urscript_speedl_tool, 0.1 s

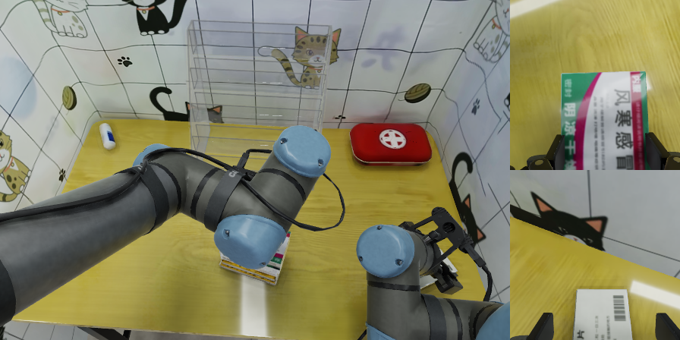R 376 686 295, 66 71 26, 38 0 -93, 87. L -12 641 320, -25 96 9, 33 0 94, 71. Camera 755, -1 79 61, 100 1 0

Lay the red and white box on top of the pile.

speedl(in_tool([-0.098, -0.004, 0.085, 0.00, 0.00, 0.00]), a=5) # right
rq_move(0) # right
speedl(in_tool([-0.010, 0.000, 0.036, 0.00, 0.00, 0.00]), a=5) # left
rq_move(51) # left
